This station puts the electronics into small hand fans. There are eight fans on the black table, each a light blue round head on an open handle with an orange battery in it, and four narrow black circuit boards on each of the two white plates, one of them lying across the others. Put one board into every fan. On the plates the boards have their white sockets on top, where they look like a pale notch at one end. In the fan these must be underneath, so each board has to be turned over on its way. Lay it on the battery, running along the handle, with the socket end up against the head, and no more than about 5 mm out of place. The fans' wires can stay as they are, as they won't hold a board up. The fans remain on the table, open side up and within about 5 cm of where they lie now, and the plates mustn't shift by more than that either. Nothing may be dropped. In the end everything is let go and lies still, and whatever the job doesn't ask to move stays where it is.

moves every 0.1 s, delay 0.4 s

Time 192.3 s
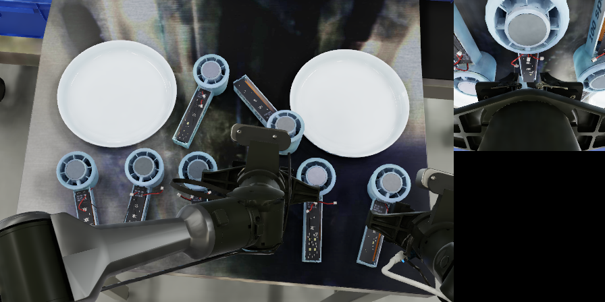C569 R568691299507585552403493524045 L516704318506585552401497516030

R499495508505498499500 L501480505
R499494508505498499500 L499480506
R499494509505498499500 L498484505
R500494509505498499500 L497490503
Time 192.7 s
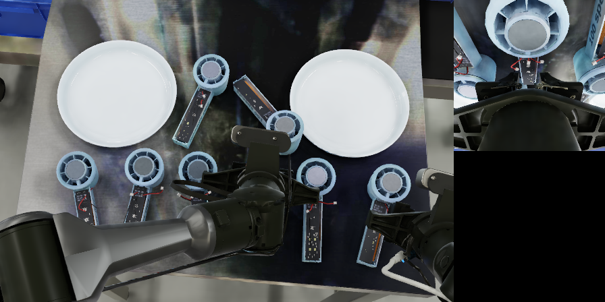C569 R568691299507585552403493524045 L516704317506586551401497516030

R499494509505498499500 L498494502
R499495508505498499500 L498496501
R499494508505498499500 L498497501
R499494509505498499500 L498497501
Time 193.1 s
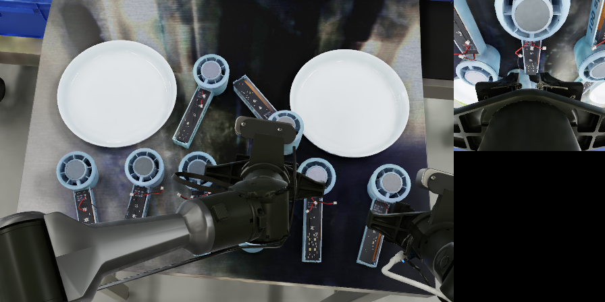C569 R568691299507585552403493524045 L517699318506586551401498516030

R500494509505498499500 L498497501
R499494509505498499500 L498497501
R499495508505498499500 L499497501
R499494508505498499500 L499498501
R499495508505498499500
R500495509505499499500
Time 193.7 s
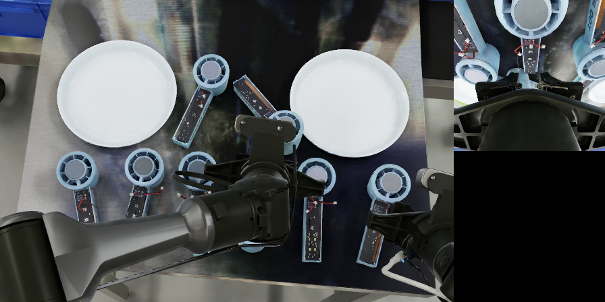C569 R568691299507585552403493524045 L517699318506586551401497516030

R500494509505499499500
R499494509505498499500
R499494508505498499500
R499494508505498499500
R499494509505498499500
R500495509505498499500
R500494509505498499500
R499494508505498499500
R499495508505498499500
R499495508505498499500
R500494509505499499500
R500494509505499499500
R500494508505498499500
R499494508505498499500
R499495508505498499500 L498495504500501498500
R500495509505498499500 L495490509500503497500
R500495508505499499500 L488476522501505493500
R499495508505498499500 L482465532502507490500
R499495507504498499500 L471460538504507490500
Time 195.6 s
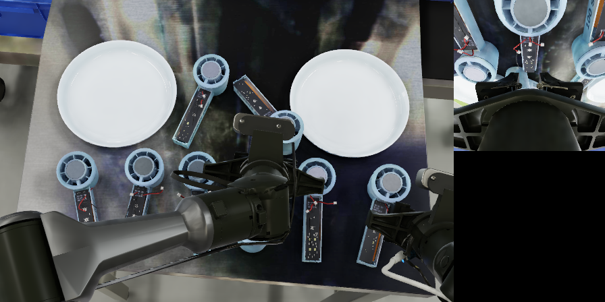C569 R568691299507585552403493524045 L516698319506586551401498515030

R500496507504499499500 L464461539506506491500
R495498507503499498500 L452475533504503496500
R489501507502500497500 L444487528501500500500
R482507505501502496500 L436505518496496504500
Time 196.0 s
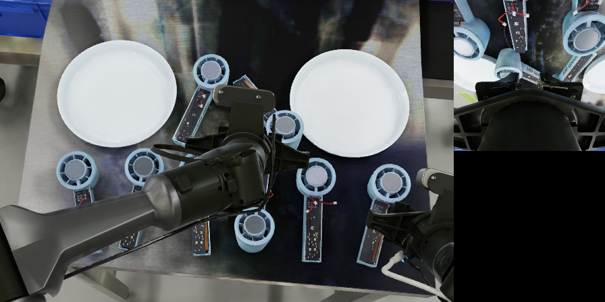C569 R568691299507585552403493524045 L512691325511585551401503517030

R477511505501504494500 L431516511492494506500
R479508506503505495500 L429523501489492507500
R483504507505504496500 L428525495487492507500
R490498508506502497500 L430523490487492505500
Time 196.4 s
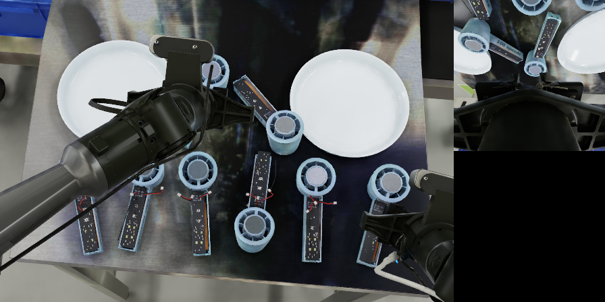C569 R566693298508587549403494525045 L491680338514583554402506517030

R495495509506500498500 L431520487488493503500
R498493510506499499500 L432515485491494501500
R500492510505498498500 L432511485494495499500
R500492510505498498500 L439507486497496498500
